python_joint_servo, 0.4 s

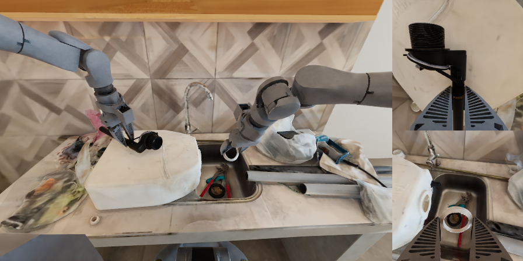R joints 10 -63 -99 -128 139 -27 -63, 295 -119 156, 51 13 -85, 20 -98 -3, 73. L joints -50 50 150 -92 -17 -10 -56, 329 323 178, 21 -2 -98, -80 57 -18, 26. Base. Camera -235 25 560, 86 0 -50, 1 -100 0
right.servo_j([0.173, -1.093, -1.728, -2.228, 2.428, -0.464, -1.100])
right.gripper.move(0.073)
left.servo_j([-0.872, 0.878, 2.620, -1.606, -0.302, -0.168, -0.986])
left.gripper.move(0.026)
base.move(0.000, 0.000, 0.000)

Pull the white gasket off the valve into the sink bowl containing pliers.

right.servo_j([0.191, -0.988, -1.827, -2.069, 2.426, -0.467, -1.045])
right.gripper.move(0.070)
left.gripper.move(0.000)
